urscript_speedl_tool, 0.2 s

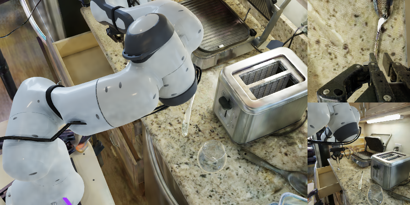R -101 996 1015, -1 100 0, -97 -1 -23, 17. Camera 1052, 0 80 60, 100 0 0

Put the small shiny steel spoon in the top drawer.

speedl(in_tool([0.000, 0.000, 0.000, 0.00, 0.00, 0.00]), a=5)
rq_move(205)
